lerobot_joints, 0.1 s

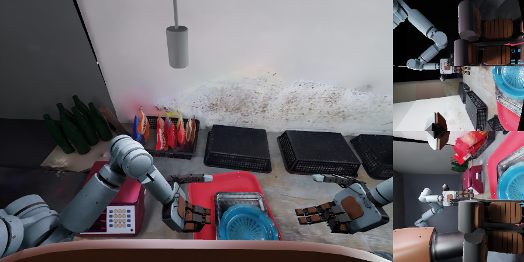R joints 129 -88 96 97 23 -137 -78, 329 -354 368, 18 96 22, 44 -28 85, 144, tips -79 -43 124, -125 -203 93, -100 -217 87, -14 -81 61, 5 -92 52. L joints -122 -100 -54 84 -27 -104 44, 325 -43 367, 11 -97 23, -39 -26 -89, 147, tips -81 47 121, -118 210 87, -93 223 82, -12 83 62, 8 92 53. Torso joints 408. Base. Camera 59 -1 918, 71 1 -70, 1 -100 0
{"right_j1.pos": 128.8, "right_j2.pos": -88.2, "right_j3.pos": 96.5, "right_j4.pos": 96.8, "right_j5.pos": 22.9, "right_j6.pos": -137.3, "right_j7.pos": -77.5, "right_grip.pos": 99, "right_thumb_x.pos": -78.6, "right_thumb_y.pos": -42.7, "right_thumb_z.pos": 123.7, "right_index_x.pos": -124.7, "right_index_y.pos": -202.8, "right_index_z.pos": 92.6, "right_middle_x.pos": -100.2, "right_middle_y.pos": -216.5, "right_middle_z.pos": 86.8, "right_ring_x.pos": -14.1, "right_ring_y.pos": -81.3, "right_ring_z.pos": 61.3, "right_little_x.pos": 5.4, "right_little_y.pos": -91.8, "right_little_z.pos": 52.4, "left_j1.pos": -121.9, "left_j2.pos": -100.0, "left_j3.pos": -53.8, "left_j4.pos": 83.9, "left_j5.pos": -27.0, "left_j6.pos": -103.7, "left_j7.pos": 44.2, "left_grip.pos": 100, "left_thumb_x.pos": -81.3, "left_thumb_y.pos": 47.4, "left_thumb_z.pos": 120.6, "left_index_x.pos": -118.0, "left_index_y.pos": 210.3, "left_index_z.pos": 86.5, "left_middle_x.pos": -92.6, "left_middle_y.pos": 222.7, "left_middle_z.pos": 81.6, "left_ring_x.pos": -12.1, "left_ring_y.pos": 82.5, "left_ring_z.pos": 61.7, "left_little_x.pos": 8.3, "left_little_y.pos": 91.6, "left_little_z.pos": 52.5, "t1.pos": 407.5, "forward.pos": 0.0, "left.pos": 0.0, "turn_left.pos": 0.0}

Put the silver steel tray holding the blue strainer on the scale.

{"right_j1.pos": 128.8, "right_j2.pos": -88.2, "right_j3.pos": 96.4, "right_j4.pos": 96.6, "right_j5.pos": 22.6, "right_j6.pos": -137.0, "right_j7.pos": -77.7, "right_grip.pos": 99, "right_thumb_x.pos": -78.7, "right_thumb_y.pos": -42.7, "right_thumb_z.pos": 123.7, "right_index_x.pos": -124.9, "right_index_y.pos": -203.0, "right_index_z.pos": 92.4, "right_middle_x.pos": -100.6, "right_middle_y.pos": -217.3, "right_middle_z.pos": 86.0, "right_ring_x.pos": -14.1, "right_ring_y.pos": -81.5, "right_ring_z.pos": 61.7, "right_little_x.pos": 5.5, "right_little_y.pos": -91.9, "right_little_z.pos": 52.8, "left_j1.pos": -121.9, "left_j2.pos": -100.0, "left_j3.pos": -53.7, "left_j4.pos": 83.8, "left_j5.pos": -27.2, "left_j6.pos": -103.2, "left_j7.pos": 44.2, "left_grip.pos": 100, "left_thumb_x.pos": -80.7, "left_thumb_y.pos": 47.0, "left_thumb_z.pos": 120.6, "left_index_x.pos": -118.0, "left_index_y.pos": 210.2, "left_index_z.pos": 86.6, "left_middle_x.pos": -92.3, "left_middle_y.pos": 222.3, "left_middle_z.pos": 82.1, "left_ring_x.pos": -12.0, "left_ring_y.pos": 82.3, "left_ring_z.pos": 61.0, "left_little_x.pos": 8.3, "left_little_y.pos": 91.7, "left_little_z.pos": 52.8, "t1.pos": 398.4, "forward.pos": 0.1, "left.pos": 0.0, "turn_left.pos": 0.0}
